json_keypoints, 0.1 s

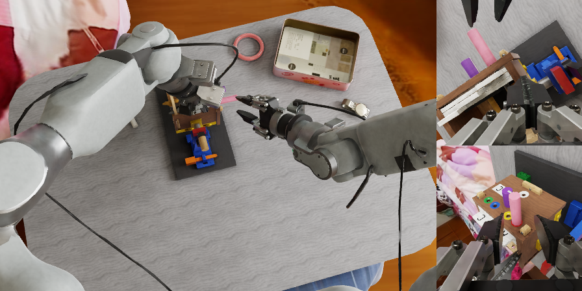R 541 -106 186, 69 46 -56, -66 9 -74, 34. L 549 -26 193, 0 -26 -97, -86 49 -13, 0. Camera 106 63 1254, 31 -9 -95, -26 -97 0
{"right": {"points": [458.6, -161.1, 253.3, 559.1, -107.9, 206.4, 523.5, -103.2, 166.3]}, "left": {"points": [549.2, 5.4, 308.8, 540.1, -20.6, 191.6, 557.4, -30.4, 194.1]}}

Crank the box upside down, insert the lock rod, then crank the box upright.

{"right": {"points": [456.8, -158.0, 256.1, 557.5, -106.4, 207.9, 521.0, -99.9, 168.7]}, "left": {"points": [551.2, 4.8, 319.3, 543.0, -21.7, 202.1, 560.3, -31.4, 204.8]}}
